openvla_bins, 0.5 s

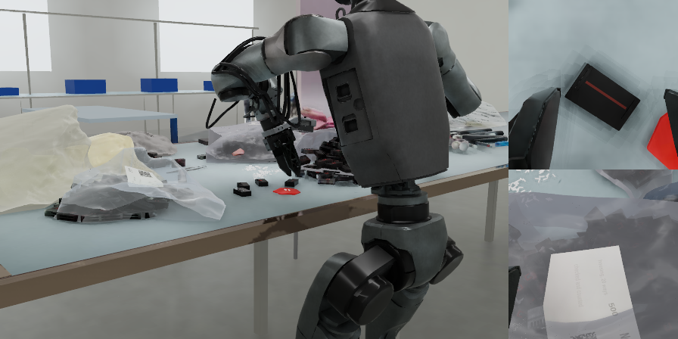R 278 -176 1313, -71 52 48, 49 -13 86, 82. L 85 5 1172, 39 92 8, 25 -2 -97, 52. Camera 242, 0 -98 -18

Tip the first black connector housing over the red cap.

128 128 128 128 128 128 255 128 132 129 146 180 171 164
